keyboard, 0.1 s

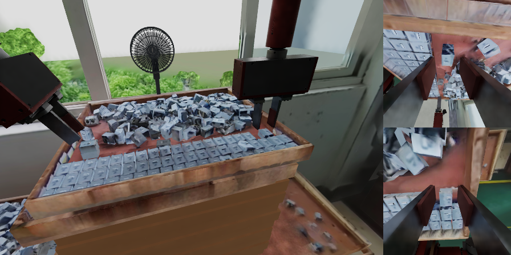R 169 207 389, 1 100 0, 98 -1 19, 32. L -238 177 309, 40 91 12, -32 1 95, 34. Base. Head -14 30. Camera 223, -1 49 87, 100 2 0

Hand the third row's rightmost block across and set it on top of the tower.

R> f3 L> d5 r2 q1 x1
